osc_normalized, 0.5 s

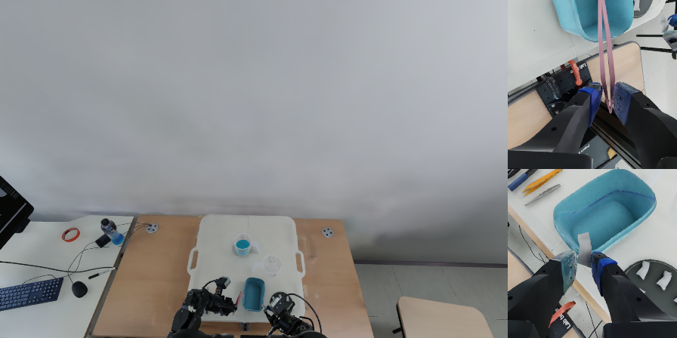R 206 -70 113, 54 63 -56, 72 -69 -7, 11. L 200 63 139, 7 -62 -78, -30 -76 58, 10. Camera -88 14 1238, 70 -1 -72, 1 -100 3

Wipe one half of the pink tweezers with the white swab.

[-0.047, 0.276, 0.237, 0.179, -0.218, 0.330, 1.00, -0.040, -0.029, 0.142, -0.166, 0.052, -0.101, 1.00]
